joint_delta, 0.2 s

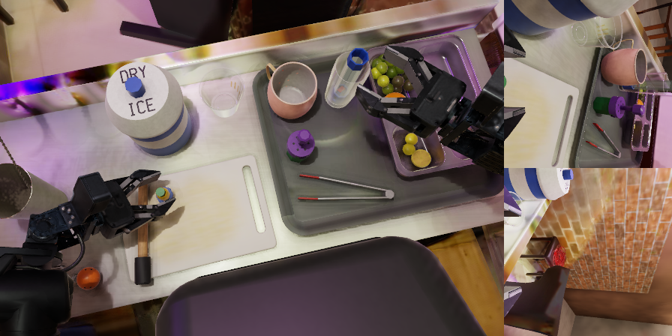R joints 2 -90 48 -124 -55 -35 -6, 386 -220 250, 74 66 -11, 67 -75 1, 69. L joints 26 30 1 -123 0 20 -61, 308 153 80, 28 -80 -53, -94 -34 2, 50. Camera 152 15 821, 22 -4 -98, -20 -98 0

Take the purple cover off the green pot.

R500500500500500500500501 L481507505428519567477520
